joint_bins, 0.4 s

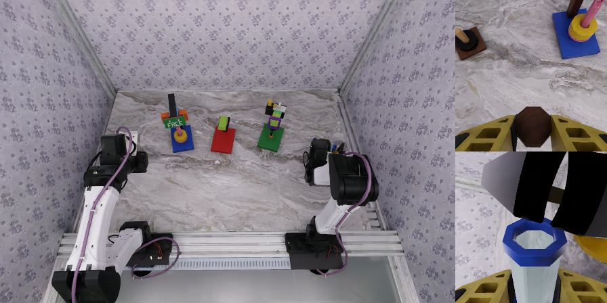R joints -4 99 25 46 27 84, 381 -404 56, 76 -50 -41, -51 -6 -86, 27. L joints 0 49 51 -51 1 0, 250 310 199, 64 1 -77, 2 -100 0, 24. Camera -169 -1 957, 50 0 -86, 0 -100 -1

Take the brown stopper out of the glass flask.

127 128 127 130 126 129 40 128 128 128 128 128 128 35
